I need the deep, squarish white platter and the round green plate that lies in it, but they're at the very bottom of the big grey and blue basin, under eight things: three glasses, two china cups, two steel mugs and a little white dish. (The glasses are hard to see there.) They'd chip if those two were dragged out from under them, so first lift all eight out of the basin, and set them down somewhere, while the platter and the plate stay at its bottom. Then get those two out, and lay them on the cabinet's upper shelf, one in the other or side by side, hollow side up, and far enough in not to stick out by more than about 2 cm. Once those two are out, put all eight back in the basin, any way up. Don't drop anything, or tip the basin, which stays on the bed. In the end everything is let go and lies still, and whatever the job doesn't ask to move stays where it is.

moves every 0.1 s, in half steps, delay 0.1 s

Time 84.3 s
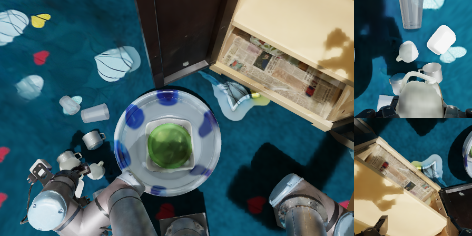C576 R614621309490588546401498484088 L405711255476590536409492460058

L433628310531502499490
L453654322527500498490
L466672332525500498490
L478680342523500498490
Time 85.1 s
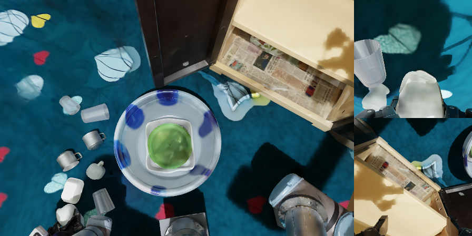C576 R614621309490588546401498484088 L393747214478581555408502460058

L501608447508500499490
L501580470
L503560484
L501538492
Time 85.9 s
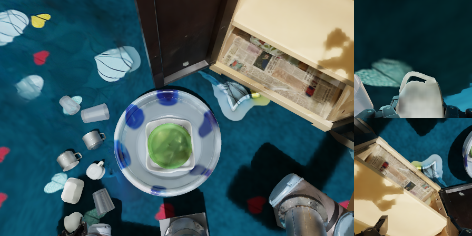C576 R614621309490588546401498484088 L393764206478578558408504460058

hold
hold
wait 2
L500500500500500500520
L500500500500500500520
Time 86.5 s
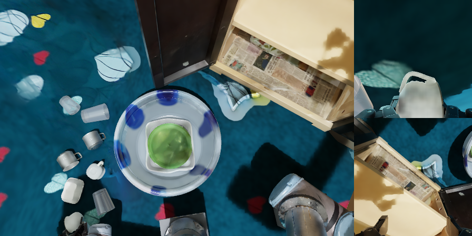C576 R614621309490588546401498484088 L393764206478578558408504460058

L500500500500500500520
L500500500500500500520
L500500500498500500515
hold
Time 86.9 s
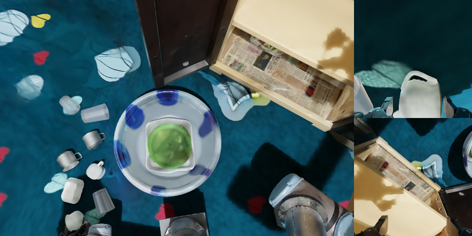C576 R614621309490588546401498484088 L393764206478578559408504460078

hold
hold
hold
hold
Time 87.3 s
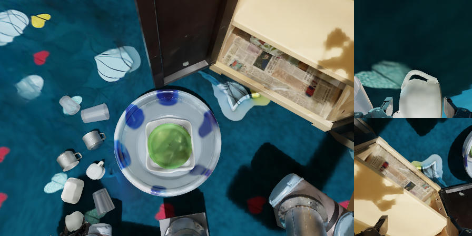C576 R614621309490588546401498484088 L393764206478579558408504460079

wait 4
L504490490
L505478483
L510448477500496498500
L515422474501494496500
L512390510500482486500
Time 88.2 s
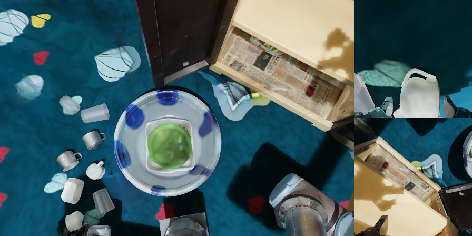C576 R614621309490588546401498484088 L393761205478579558409504460079

L508368548500472476500
L503344588499460467500
L500328618499452459500
L505322641498442453500
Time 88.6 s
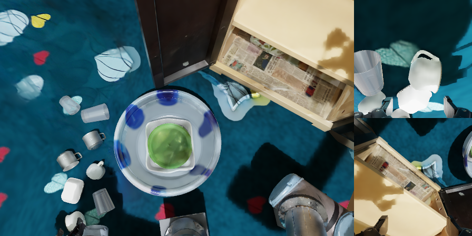C576 R614621309490588546401498484088 L394746209479581556414512450079

L510322656497434449500
L527340675496420442500
L543356688494410438500
L570396698491396434500
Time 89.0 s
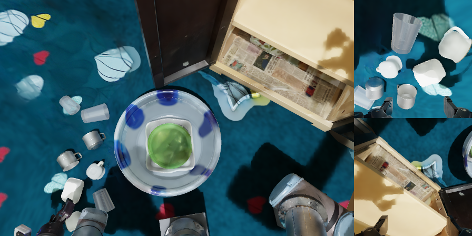C576 R614621309490588546401498484088 L395725227483585549435528430079

L591430708488384429500
L617458706486372427500
L640476706482362426500
L624488667484384438500
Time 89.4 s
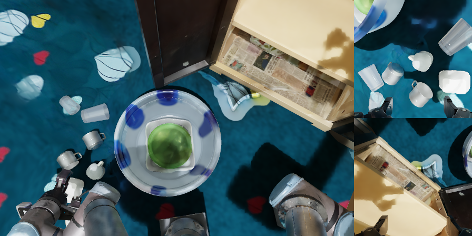C576 R614621309490588546401498484088 L403715249488591540476537410079

L654494654480372440490
L681496642477364443490
L656498610479386454490
L683498596475378455490
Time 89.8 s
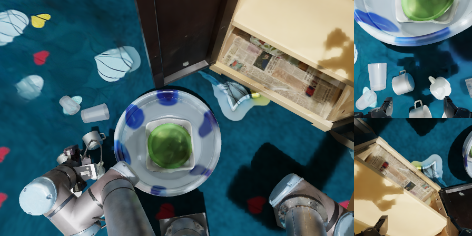C576 R614621309490588546401498484088 L417714266494595530524531408074

L707500586471370457490
L726508581467360454482
L742514578465352454482
L728552569463350455478
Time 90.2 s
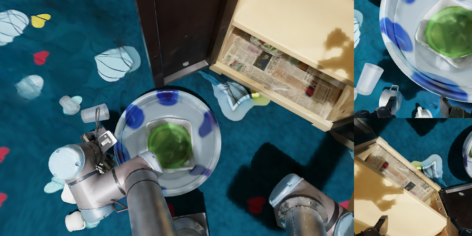C576 R614621309490588546401498484088 L437714276500598520566515426064

L713588560461350457487
L671634545462362463495
L631676530463374469495
L590686519467398478500
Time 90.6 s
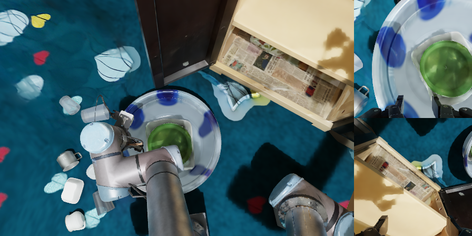C576 R614621309490588546401498484088 L457721283508599510594496466046

L556678507474422485500
L530640501483450491500
L514604498491472494500
L507566497494484497500
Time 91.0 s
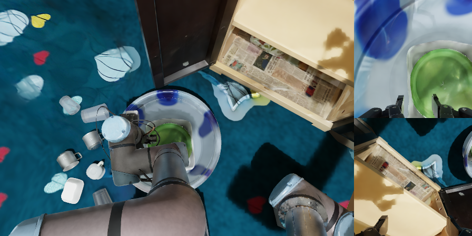C576 R614621309490588546401498484088 L466741285513599502599487503046

L502540498498492498500
L500522498
L500512498
L500506498
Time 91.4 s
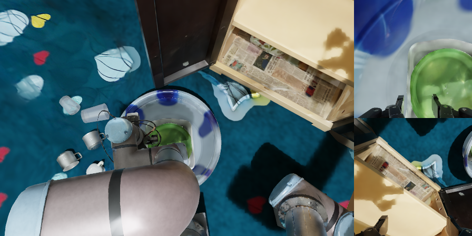C576 R614621309490588546401498484088 L466747285514599501599486508046

L500504498
hold
hold
hold
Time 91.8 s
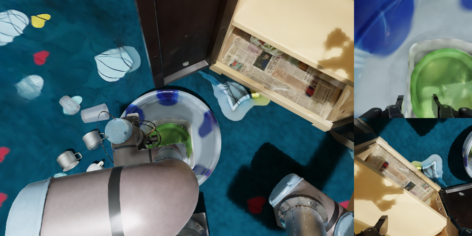C576 R614621309490588546401498484088 L466748284514599501599485508046

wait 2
L500512500
L500524500
L500550500
L500572500
L504582501
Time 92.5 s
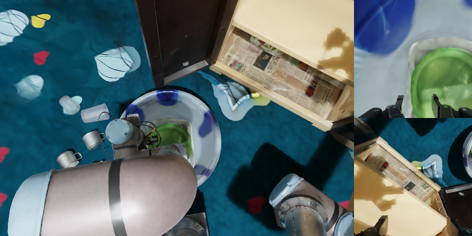C576 R614621309490588546401498484088 L466751284514599501599485508046

L506584501
L508582503
L510578504
L510566504
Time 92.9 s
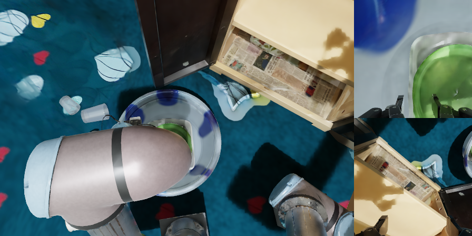C576 R614621309490588546401498484088 L467761284514599501599485508046

L508556503
L506538503
L504524503
L502514502500502502460
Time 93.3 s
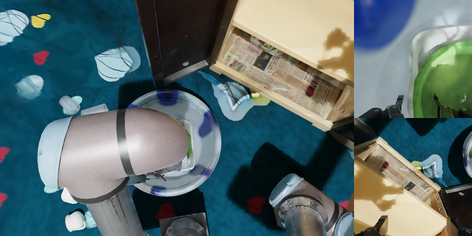C576 R614621309490588546401498484088 L468768284514599501599485508046

L502506502500502502460
L502502502500500502460
hold
L500498500500500500470
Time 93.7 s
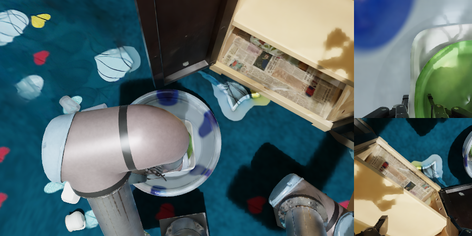C576 R614621309490588546401498484088 L468770284514599501599486508028

L500498500500500500475
L498498500500500500475
L498498500500500500475
hold
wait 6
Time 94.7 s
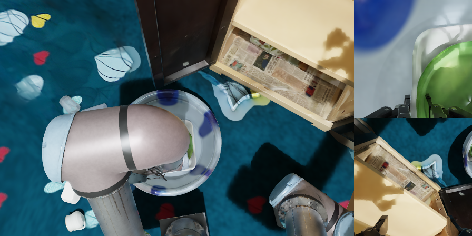C576 R614621309490588546401498484088 L468769284514599501599486508025

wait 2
L502490500500500498490
L504480501501500496490
L506468501499500492490
L508458499500500488490
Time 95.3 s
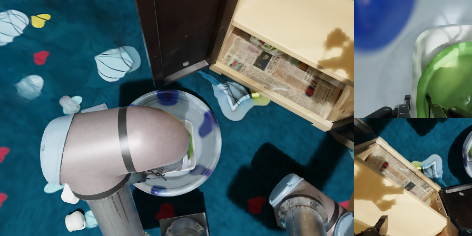C576 R614621309490588546401498484088 L468768284514599501599486508024

L510448500501500484490
L510444500501500480478
L512440502502500476479
L514438502502500474481
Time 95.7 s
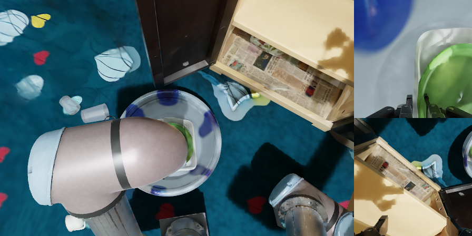C576 R614621309490588546401498484088 L469763284520598501598480508018

L516434503503500470483
L516432503503500468486
L518430503504500464488
L520426503504500462490
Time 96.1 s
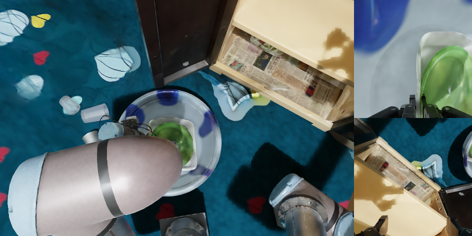C576 R614621309490588546401498484088 L471755284532595502594468508009

L522418504503500458492
L521412506504500454492
L519398505504500452492
L515388505505500448492
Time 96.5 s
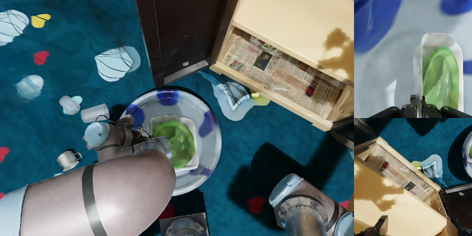C576 R614621309490588546401498484088 L473746284547588503588452507008

L511374504504500450492
L507366505506500452492
L503356505505498460492
L499350504503498468492
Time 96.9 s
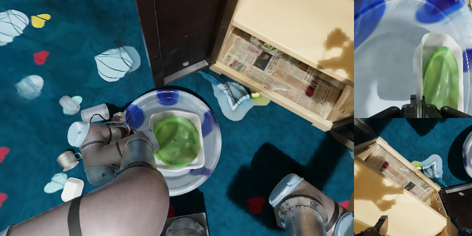C576 R614621309490588546401498484088 L475731285565576504576435506008

L499356504504498478492
L500366502502500486492
L500394502501500492492
L500418502
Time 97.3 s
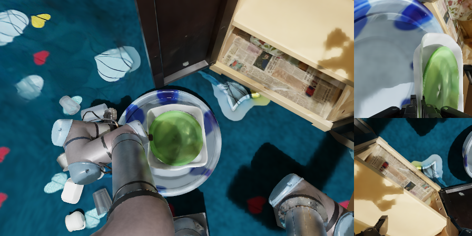C576 R614621309490588546401498484088 L474714285572569506569428506008

L500446502
L502468502
L502482502
L502490502
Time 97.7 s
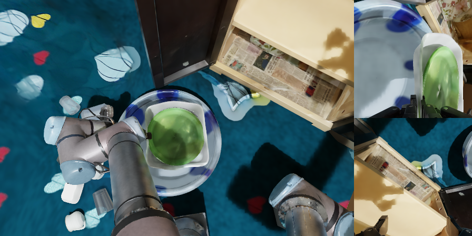C576 R614621309490588546401498484088 L474707285573568505568427506008

L502494502
L501496504
L499498504
hold
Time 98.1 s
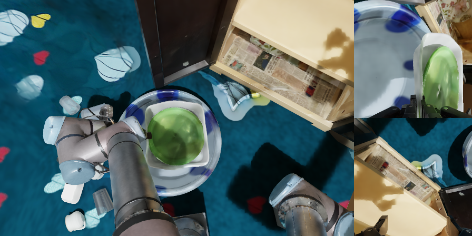C576 R614621309490588546401498484088 L474706285573568506568427506008

hold
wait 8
L510496504
L517492507500496500492
L541480521500492500492
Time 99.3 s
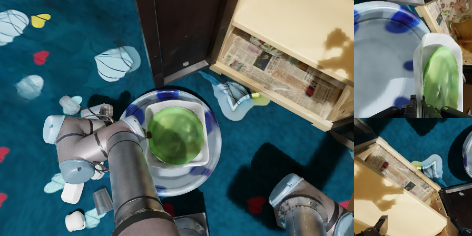C576 R614621309490588546401498484088 L475706285573568506568427506008

L561468533500488500492
L595452553500484500492
L621438565500478500492
L645426579502474500492
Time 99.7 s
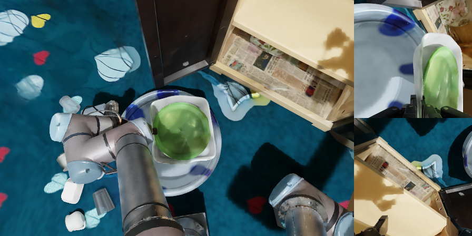C576 R614621309490588546401498484088 L481703289573568509568427509008

L662418586502472500492
L671412592502470498492
L679408593502470498492
L681406593500470498492
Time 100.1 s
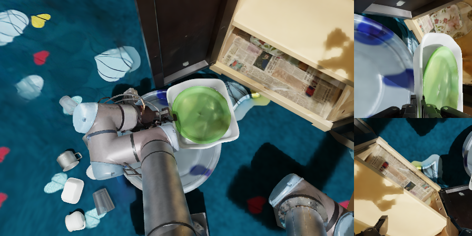C576 R614621309490588546401498484088 L499694300571569517567427516008

L681406593500468498492
L683406594500468498492
L683404596502468498492
L682404598502468498492
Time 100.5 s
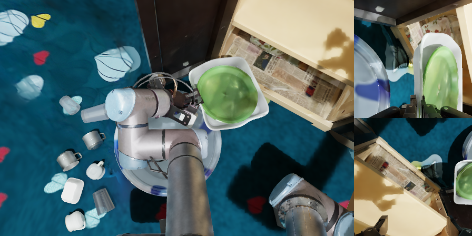C576 R614621309490588546401498484088 L521684311568569526564428525008

L682404600502468498492
L682406602502468498492
L681408604502468498492
L680416610502466498492
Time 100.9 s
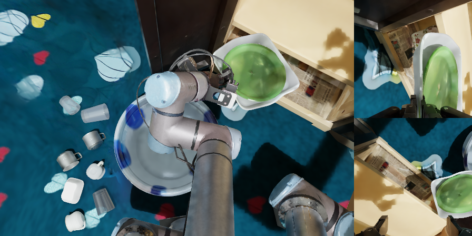C576 R614621309490588546401498484088 L542673324563569535561428533008

L680422614502466498492
L678434621502466498492
L677442629502464498492
L669462640502464498492
